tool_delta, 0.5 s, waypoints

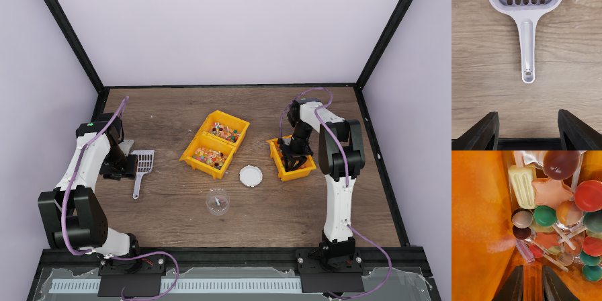R 220 919 475, -17 87 -46, 93 29 20, 13. L -330 831 405, 0 100 -2, 100 0 1, 45. Camera 965, -1 86 52, 100 1 0

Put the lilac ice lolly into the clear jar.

R504498521500501500499 L500500500500500500499
